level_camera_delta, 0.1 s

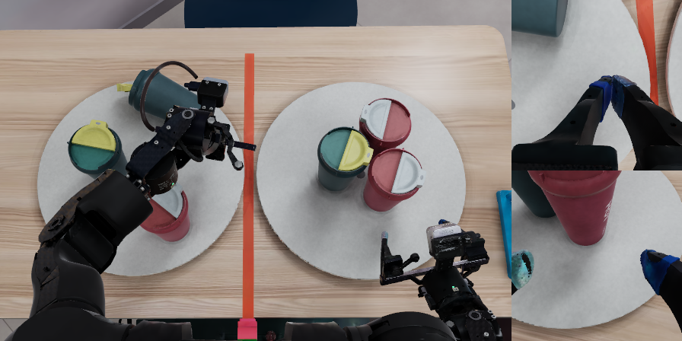R 247 848 199, -18 50 85, 98 1 20, 90. L -83 870 361, 8 96 28, 98 -2 -21, 0. Camera 964, -1 94 34, 100 1 0

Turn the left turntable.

R500500500500500500501 L521528499498499502500
